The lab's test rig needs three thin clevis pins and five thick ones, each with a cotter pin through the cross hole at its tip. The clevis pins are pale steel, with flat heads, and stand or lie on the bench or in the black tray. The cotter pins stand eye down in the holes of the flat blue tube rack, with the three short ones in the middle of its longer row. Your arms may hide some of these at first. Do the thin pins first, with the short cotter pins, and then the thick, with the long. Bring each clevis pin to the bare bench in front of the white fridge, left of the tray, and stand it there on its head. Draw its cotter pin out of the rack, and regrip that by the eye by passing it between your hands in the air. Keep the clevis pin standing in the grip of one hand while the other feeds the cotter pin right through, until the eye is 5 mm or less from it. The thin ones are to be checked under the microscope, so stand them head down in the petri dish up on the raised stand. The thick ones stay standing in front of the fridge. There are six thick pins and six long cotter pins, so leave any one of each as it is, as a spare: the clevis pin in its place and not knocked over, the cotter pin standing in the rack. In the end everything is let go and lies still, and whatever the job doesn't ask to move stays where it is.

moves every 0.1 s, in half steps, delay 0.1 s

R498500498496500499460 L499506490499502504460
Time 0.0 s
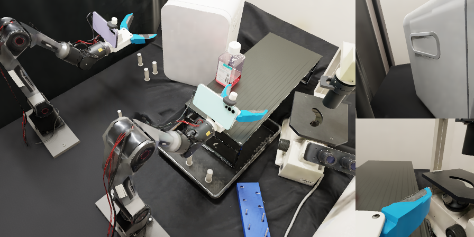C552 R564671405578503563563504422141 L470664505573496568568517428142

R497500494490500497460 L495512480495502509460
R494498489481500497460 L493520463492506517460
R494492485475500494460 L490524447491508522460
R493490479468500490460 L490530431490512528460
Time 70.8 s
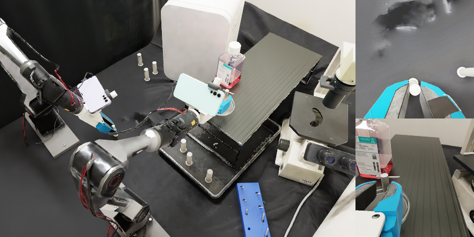C552 R541673408564529571574500433022 L440716405539590520548499412013

R472484447472492490500 L531464534497494508490
R483500452464490487500 L540472551497496510490
R494502456462490485500 L545478558498498512490
R498498470470492488500 L535484543497500510490
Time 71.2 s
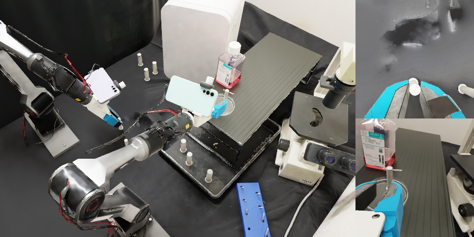C552 R537672401563536569577489437022 L446712411535591520551499414013

R500496474470490488500 L537486543497504508490
R502498471470488488500 L542488551495506507490
R502498471472488488500 L541488549495508507490
R500498472470486488500 L550488549494512503490
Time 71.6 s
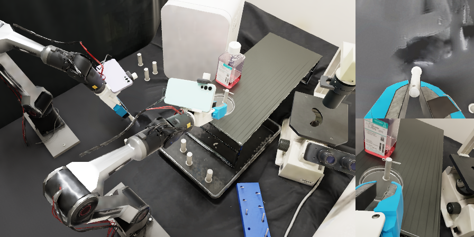C552 R537673395561544566579473445022 L451711421529594519552501414012

R500500474470486490500 L558488550494516499490
R501498476475488492500 L553488543495516497490
R500500472470486490500 L559486546497518492490
R501504467466484489500 L564486551497520492490
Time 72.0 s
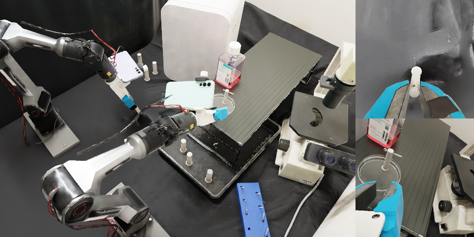C552 R537674391558552563581460458022 L459711431528595514546500411012

R500502474473486492500 L556486538497516492490
R503506467470484488500 L556486540499518490490
R504512461464482487500 L559486544500520488490
R508516454460480486500 L565488547500524486490
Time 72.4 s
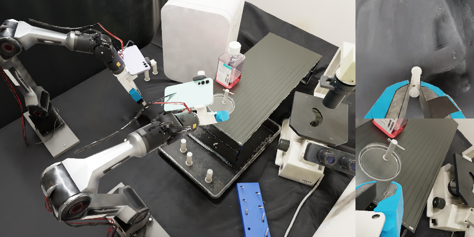C552 R538675385556558559582450472022 L466711439531595510537498407012

R507518450458478486500 L568486551502524486490
R510524446455478484500 L565486547504524485490
R512528444453476485500 L561488544504522485490
R514530441453476485500 L556490538506520485490
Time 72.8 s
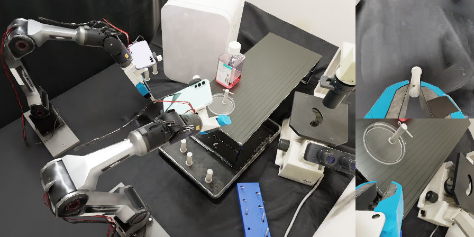C552 R539677377554566552579439495022 L474713447536593506526497403012

R515530439455478484500 L552490537506518485490
R515530439455478484500 L547490534506516487490
R517530437455478484500 L545490530506514487490
R519532435453478485500 L540494525506512487490
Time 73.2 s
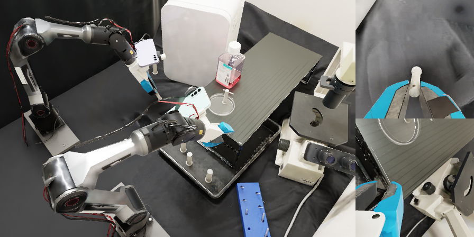C552 R542681368555572543572433519022 L478715453540592505517498401012

R519534433453478485500 L537496521505510489490
R518540429454478487500 L530496514503506490490
R517544425452478489500 L525496508503504492490
R517548425450478489500 L521492505503502493490
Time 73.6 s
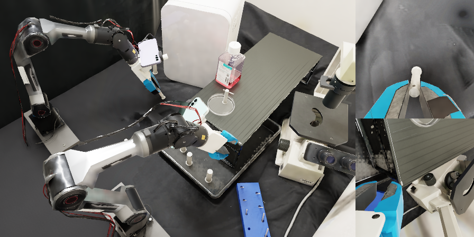C552 R545684358557575533562434542022 L482716455543590505513499401012

R517548425450478489500 L514492502
R517548425450478491500 L512492500
R522544426452478491500 L510492501
R524544428452476493500 L510492501
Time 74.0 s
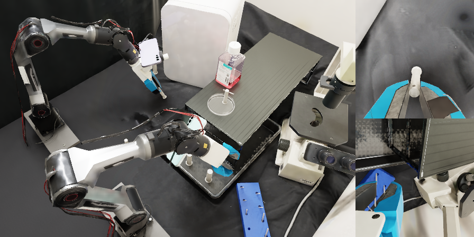C552 R548691347558579520552445565022 L482716456543590505513499401012

R526546428451476495500 L510492501
R524548432453476497500 L508492501
R521546438459480498500 L508492501
R516534455469484498500 L506492501
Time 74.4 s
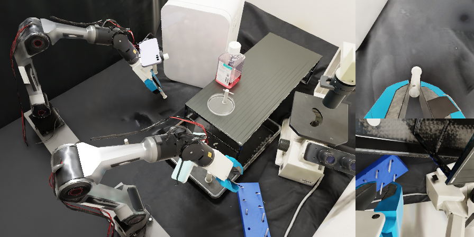C552 R552698338558581509541461582022 L483716456544590505513500401012

R515530465476488501500 L504494501
R514528472480490501500 L504494501
R512528472484492500500 L504494499
R508526475486492502500 L504496499
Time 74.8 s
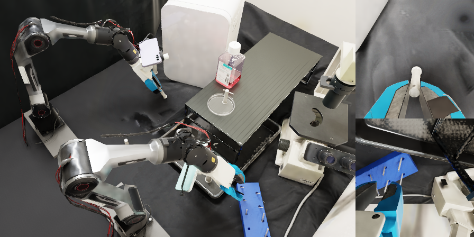C552 R554702334558581504536469588022 L483716456544590505513500401012

R505518481488494502500 L504496499
R504516485490496501500 L502496502
R504518487492498501500
R505520489494498501500
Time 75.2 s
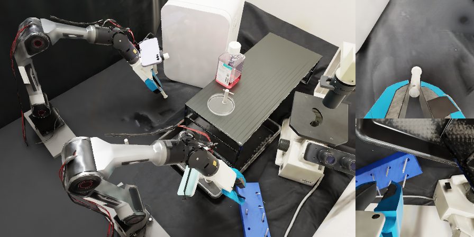C552 R555704332558582503534473590022 L483716456544590505513500401012

R503522490
R503520490
R503514490
R503510490
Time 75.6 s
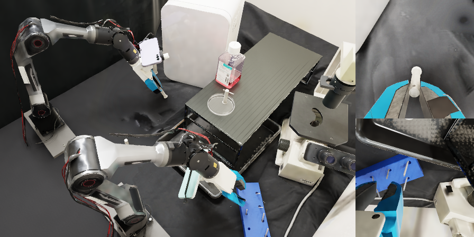C552 R555707332558582503533474591022 L483716456544590505513500401012

R501506490
R499506490
R499506490
R499506490
R499506492
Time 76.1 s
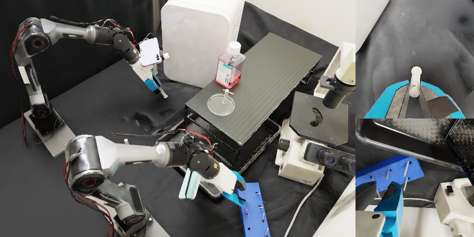C552 R556707331558582502533474591022 L483716456544590505513500401012

R499504496
hold
hold
hold
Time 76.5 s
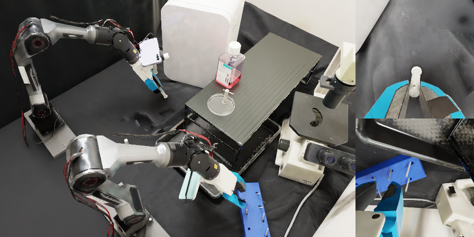C552 R555707331557582501534475591022 L483716456544590505513500401012

hold
R500504500496496503492
R500506502493490505492
R503512504489484508500
R507516505487478510500
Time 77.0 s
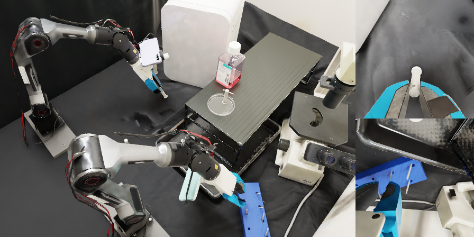C552 R555709331555583501530479593015 L483716456544590505513500401012

R511518506489480510500
R513520506491482507500
R513518506493488505500
R513508506496492503500
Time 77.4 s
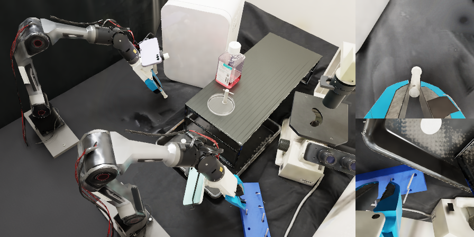C552 R556714331550587501522487597015 L483716456544590505513500401012

R515502508
R519500507
R519504507
R519504507
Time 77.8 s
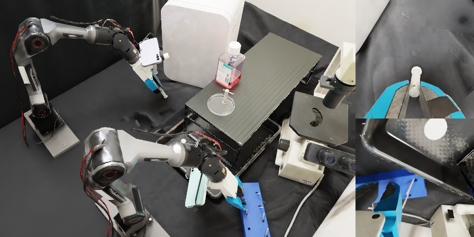C552 R557716331549587501521487597015 L483716456544589505513500401012

R519504505
R515500504
R510496503
R508494503
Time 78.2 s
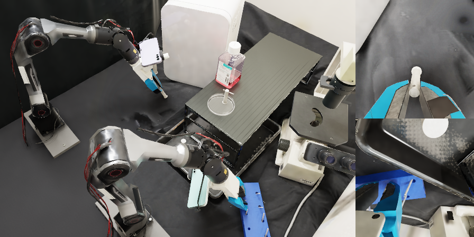C552 R558717332549587501520487597015 L483716456544589505513500401012

R507494503
R507494503
R507494503
R507494503
R506494501
R504496501
R504496501
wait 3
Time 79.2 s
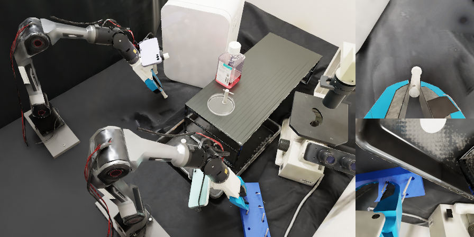C552 R559717332550587501520487597015 L483716456544589505513500401012

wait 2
R502498500
R506498499
R504498499
hold
R496502501
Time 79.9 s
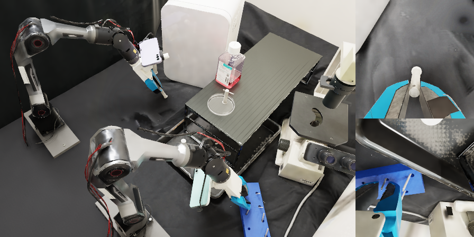C552 R561716332551586501520486597015 L483716456544589505513500401012

R496504501
R496504501
R496502501
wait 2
R498502498500500500485 L500500500500500500514
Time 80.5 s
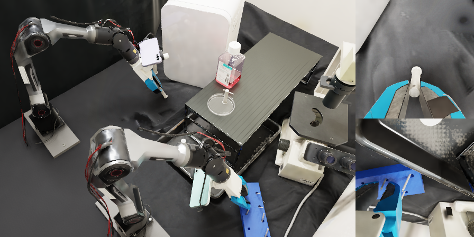C552 R560716332550586502520486597015 L483716456544589505513500401012

R498502500500500500485 L500500500500500500514
L496490499500500500511
L492480497
L483466496
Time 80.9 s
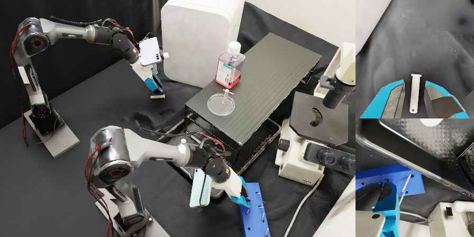C552 R560716332550586502520486597002 L484714456546589506513500401024

L475456494
R500494500 L471454492
R500488500 L469454494497500505500
R500480500 L471464496497498507500
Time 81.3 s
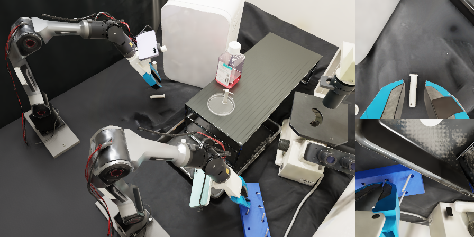C552 R560716332550586502520487597002 L482704455547588506512500401024

R500470500 L473472498497498507500
R500460500 L477488497497498507500
R502454500 L482502499499498506500
R502466500 L484510498499498506500
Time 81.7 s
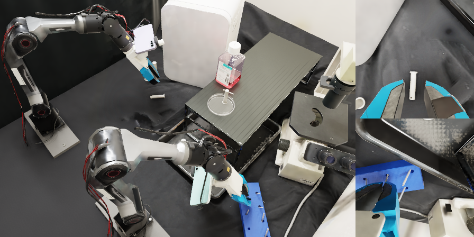C552 R560712332550587501521487597002 L481699455547588505512500401024

R502468500 L486512500499498506500
R502468502 L486512500497498507500
R502464502 L486512498497500507500
R504466501 L488510498
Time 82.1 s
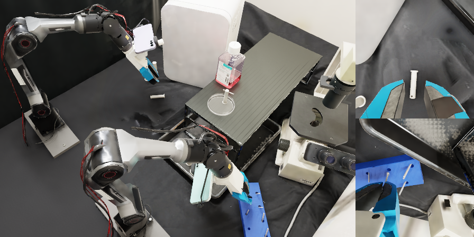C552 R560708332549587501521487597002 L480700455546588505512499401024

R504470501 L492508499
R502472502 L496504503
R502472502 L500504502
R502470502
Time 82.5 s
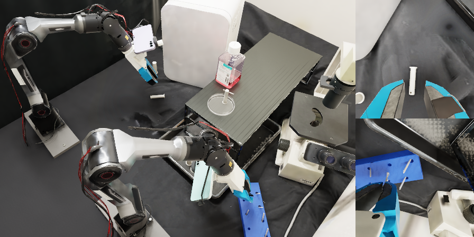C552 R560705332549587501521487597002 L479700455545589505512499401024

R504476501
R504482501
R502486502
R502488502
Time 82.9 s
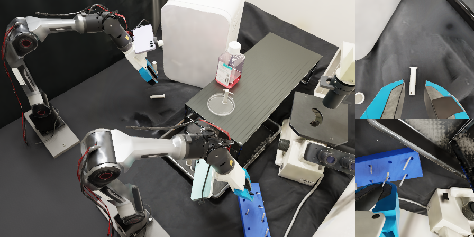C552 R560704332549587501520487597002 L479700455545589505512499401024

R504488501
R504488501
R502490502
R502492500
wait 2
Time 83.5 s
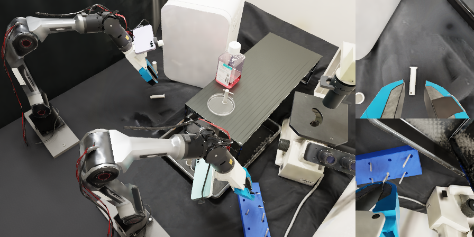C552 R561702332550587502520486597002 L479700455545589505512499401024

hold
hold
L500500500498494500508
L498502500496490499508
L498502500490482499500
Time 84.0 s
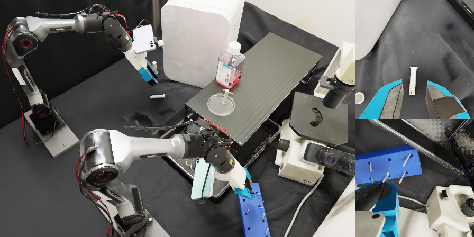C552 R561702332550587502520486597002 L479700455545589505514498401032

L498504498488478498500
L496504499483470496500
L496506499479464497500
L497506496477458495500
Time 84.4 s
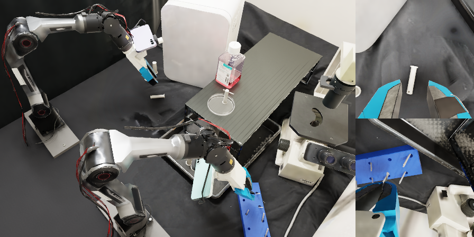C552 R561702332550587502520486597002 L478701455545589505528491404032

L497506496475456496500
L497506494475454494500
L499506496475454494500
L499506496475454494500
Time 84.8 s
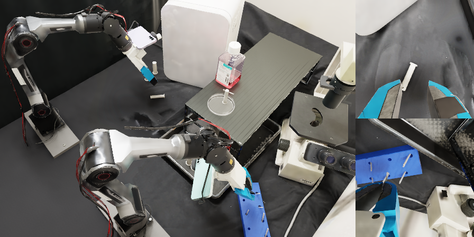C552 R561702332550587502520486597002 L477703455544590504550480416032

L502500498477452491500
L504500499477452491500
L504498499477452491500
L504498499477454491500
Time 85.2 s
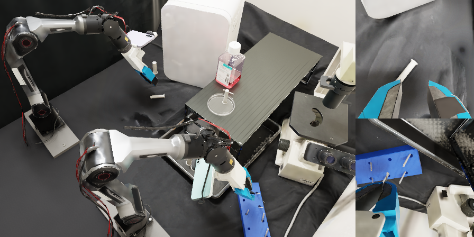C552 R561702332550587502520486597002 L476704454544590505569470434032

L502498500477454491500
L502498498477454491500
L502498498477452491500
L504498497476452489500
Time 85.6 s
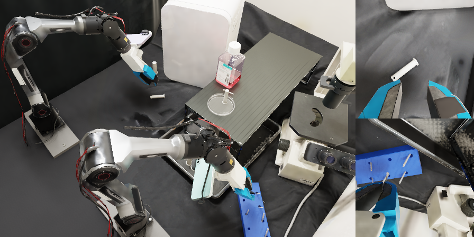C552 R561702332550587502520486597002 L475705454544590505582462458032

L504498499476452489500
L504498499474452490500
L504498499475452492500
L502498500475454492500
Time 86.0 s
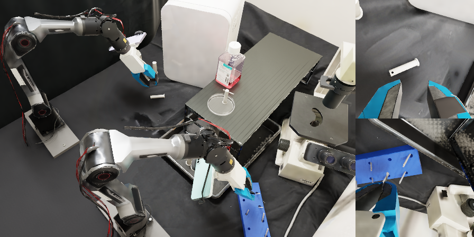C552 R561702332550587502520486597002 L475706453545589505589456485032

L502498500477454491500
L502498500477454491500
L504498499477452491500
L504498499475452492500
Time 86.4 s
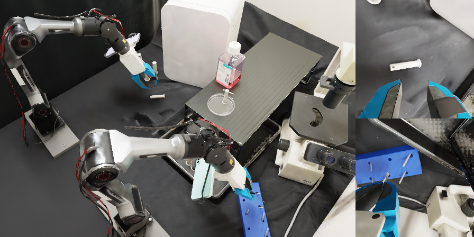C552 R561702332550587502520486597002 L474707453545589505588455512032

L504498499474452490500
L504500499476452489500
L504500499477452491500
L506498499477452491500
